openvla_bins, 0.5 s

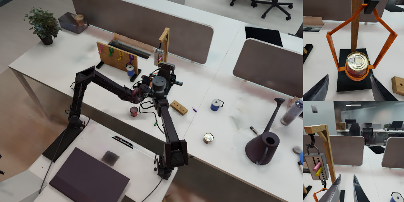R 100 -160 1149, 39 -72 57, 92 31 -24, 20. L 0 -87 1403, 44 -41 80, 89 34 -31, 66. Camera 1189, 0 -60 -80

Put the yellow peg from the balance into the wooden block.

107 126 146 127 128 126 58 113 107 112 134 176 167 191
